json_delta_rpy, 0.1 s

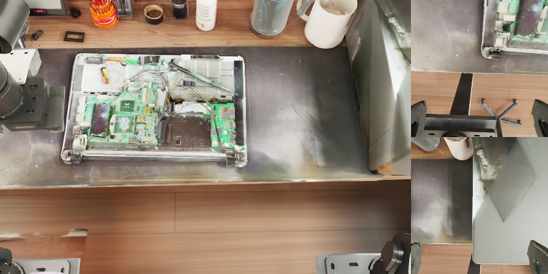R 271 -345 308, 44 3 -90, 1 -100 -3, 90. L 221 258 161, 0 1 -100, 6 -100 -1, 88. Camera -23 4 731, 37 -3 -93, -2 -100 2

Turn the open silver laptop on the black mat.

{"done": true}
